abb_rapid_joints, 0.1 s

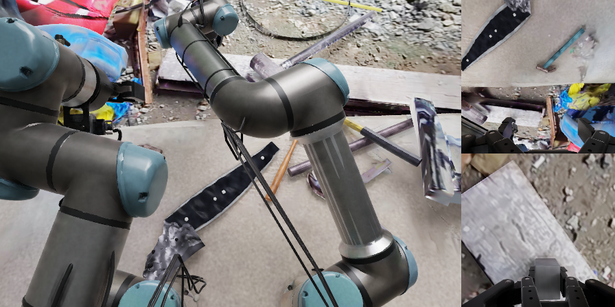R joints -65 -148 -45 -77 90 -199, 820 59 36, 0 -1 -100, 70 -72 0, 33. L joints 72 -126 113 -103 -82 -16, 375 233 408, 46 0 -89, 0 100 1, 88. Camera -26 13 942, 45 -1 -89, -4 -100 -1
T_ROB_R: MoveAbsJ [-64.8,-148.2,-44.7,-77.4,89.9,-199.0], vmax, fine, tool0;
T_ROB_R: g_MoveTo 33.3;
T_ROB_L: MoveAbsJ [71.9,-125.7,112.8,-103.2,-81.8,-16.1], vmax, fine, tool0;
T_ROB_L: g_MoveTo 87.6;

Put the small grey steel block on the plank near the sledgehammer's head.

T_ROB_R: MoveAbsJ [-64.7,-148.7,-45.4,-76.0,90.0,-198.8], vmax, fine, tool0;
T_ROB_R: g_MoveTo 7.5;
